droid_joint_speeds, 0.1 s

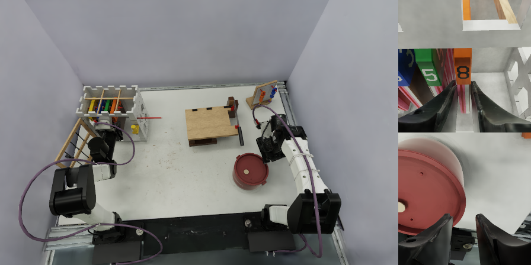R joints -4 77 64 -65 -2 -16, 230 -327 143, 21 2 -98, 21 -98 3, 27. L joints 6 97 30 66 9 0, 447 325 156, 100 -6 -1, -6 -100 -1, 14. Camera -99 -21 995, 49 -3 -87, -7 -100 -1

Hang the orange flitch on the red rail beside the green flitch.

[0.42, -0.12, -0.06, 0.36, 0.07, 0.76, 0.68, 0.04, -0.07, -0.01, -0.07, 0.04, 0.00, 0.69]
